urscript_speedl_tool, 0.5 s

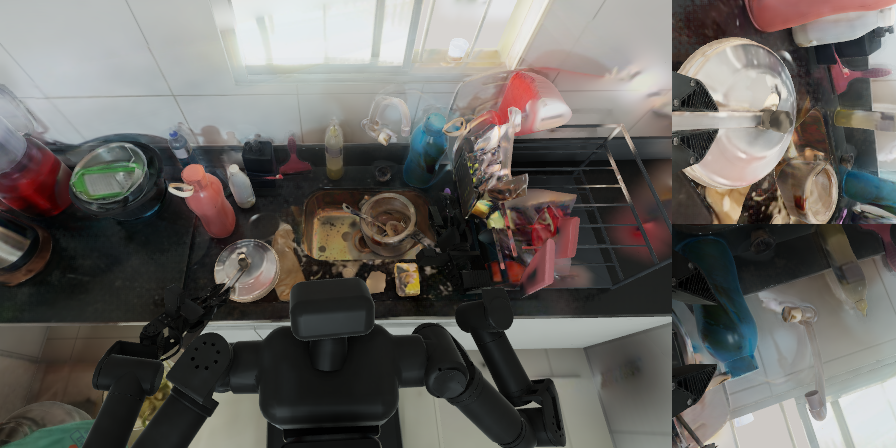R 293 917 553, -18 10 98, 31 -94 16, 56. L -324 1063 336, 49 52 70, 85 -9 -52, 17. Camera 1185, 0 89 46, 100 0 0

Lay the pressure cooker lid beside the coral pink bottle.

speedl(in_tool([0.000, 0.000, 0.000, 0.00, 0.00, 0.00]), a=5) # right
rq_move(122) # right
speedl(in_tool([0.103, -0.050, 0.140, 0.05, 0.15, -0.22]), a=5) # left
rq_move(255) # left
